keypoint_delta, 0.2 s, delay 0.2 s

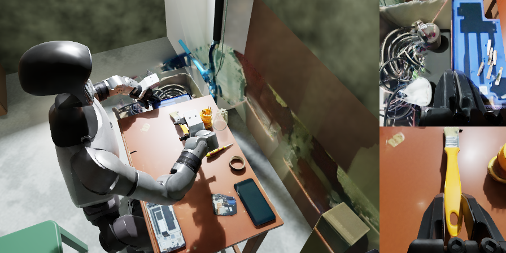R -1 855 615, -30 72 63, 91 2 42, 18. L -125 931 847, 64 73 25, 33 3 -94, 2. Camera 913, 0 79 61, 100 0 0

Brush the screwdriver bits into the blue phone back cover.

R472498552520503506487503490 L501500501497501504500501495
